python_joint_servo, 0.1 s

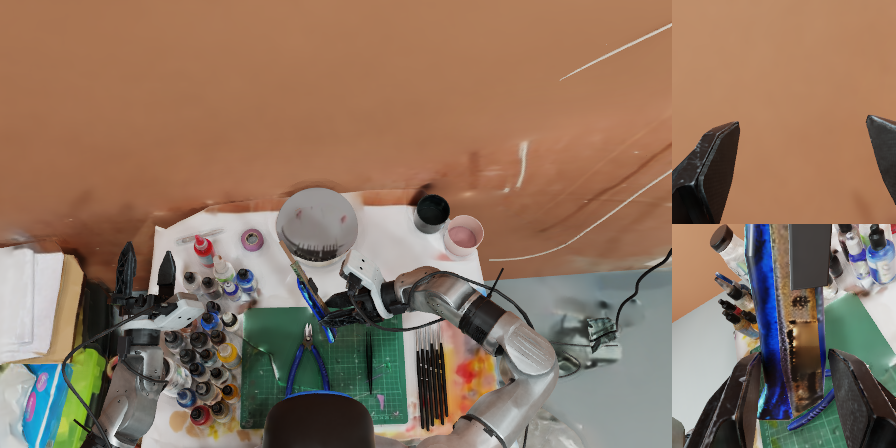R joints -73 -58 71 -1 93 32 38, 258 2 173, -8 88 -46, 81 -21 -55, 35. L joints 23 77 24 -41 -12 22 18, 316 259 306, 99 -2 16, 14 -43 -89, 68. Camera 14 -6 1121, 39 -1 -92, -2 -100 0
right.servo_j([-1.273, -1.020, 1.247, -0.017, 1.619, 0.559, 0.659])
right.gripper.move(0.035)
left.servo_j([0.404, 1.345, 0.425, -0.713, -0.203, 0.381, 0.311])
left.gripper.move(0.068)

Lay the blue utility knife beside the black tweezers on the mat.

right.servo_j([-1.168, -1.027, 1.188, -0.058, 1.663, 0.495, 0.660])
right.gripper.move(0.000)
left.servo_j([0.328, 1.407, 0.307, -0.684, -0.118, 0.343, 0.399])
